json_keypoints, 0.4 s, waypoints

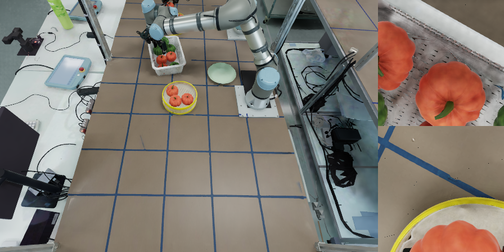R 604 -442 131, 29 -2 -96, -84 -49 -24, 70. L 637 37 109, -9 -4 -99, 67 -74 -3, 89. Camera 460 1128 1017, -2 -49 -87, -100 -1 3
{"right": {"points": [569.3, -439.0, 246.4, 641.5, -419.9, 142.2, 566.2, -463.8, 120.7]}, "left": {"points": [648.0, 42.1, 228.9, 674.0, -3.3, 107.8, 600.2, 77.4, 111.2]}}

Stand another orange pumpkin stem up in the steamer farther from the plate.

{"right": {"points": [568.8, -439.9, 181.8, 630.4, -426.7, 74.7, 575.7, -458.7, 59.1]}, "left": {"points": [639.1, 40.8, 149.8, 670.2, -1.2, 28.8, 595.2, 77.7, 31.1]}}
